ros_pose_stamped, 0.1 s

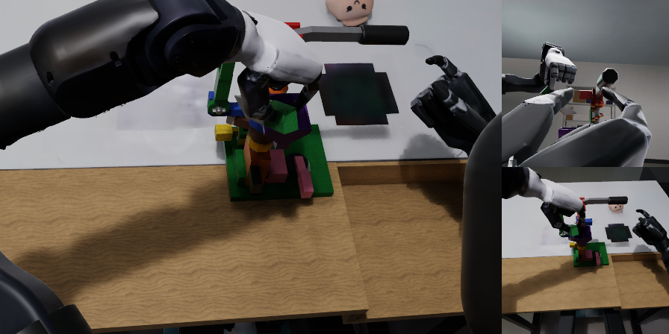R 485 -161 313, -3 79 61, 100 -1 6, 30, tips -4 95 168, -4 143 186, -16 93 120, -33 96 122, -55 97 120. L 391 60 344, -11 0 -99, 43 -90 -5, 17, tips 0 114 157, 0 156 167, 8 104 106, 27 105 107, 46 109 110. Camera 3 195 849, 53 -16 -83, -9 -99 13
right_pose: {position: {x: 0.4848, y: -0.1610, z: 0.3127}, orientation: {x: -0.293, y: -0.327, z: -0.647, w: 0.624}}
right_gripper: {position: 0.0301}
right_thumb: {thumb_x: -0.0035, thumb_y: 0.0947, thumb_z: 0.1683}
right_index: {index_x: -0.0045, index_y: 0.1432, index_z: 0.1855}
right_middle: {middle_x: -0.0155, middle_y: 0.0931, middle_z: 0.1200}
right_ring: {ring_x: -0.0333, ring_y: 0.0956, ring_z: 0.1222}
right_little: {little_x: -0.0548, little_y: 0.0967, little_z: 0.1196}
left_pose: {position: {x: 0.3910, y: 0.0600, z: 0.3440}, orientation: {x: -0.974, y: -0.220, z: 0.055, w: 0.013}}
left_gripper: {position: 0.0173}
left_thumb: {thumb_x: 0.0002, thumb_y: 0.1139, thumb_z: 0.1570}
left_index: {index_x: -0.0001, index_y: 0.1556, index_z: 0.1672}
left_middle: {middle_x: 0.0084, middle_y: 0.1037, middle_z: 0.1062}
left_ring: {ring_x: 0.0271, ring_y: 0.1048, ring_z: 0.1069}
left_little: {little_x: 0.0457, little_y: 0.1091, little_z: 0.1095}

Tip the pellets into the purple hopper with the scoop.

right_pose: {position: {x: 0.4850, y: -0.1610, z: 0.3127}, orientation: {x: -0.294, y: -0.327, z: -0.647, w: 0.623}}
right_gripper: {position: 0.0354}
right_thumb: {thumb_x: -0.0035, thumb_y: 0.0949, thumb_z: 0.1682}
right_index: {index_x: -0.0044, index_y: 0.1425, index_z: 0.1854}
left_pose: {position: {x: 0.4014, y: 0.0918, z: 0.3200}, orientation: {x: -0.964, y: -0.264, z: 0.021, w: 0.024}}
left_gripper: {position: 0.0000}
left_thumb: {thumb_x: 0.0001, thumb_y: 0.1137, thumb_z: 0.1571}
left_index: {index_x: -0.0001, index_y: 0.1553, index_z: 0.1672}
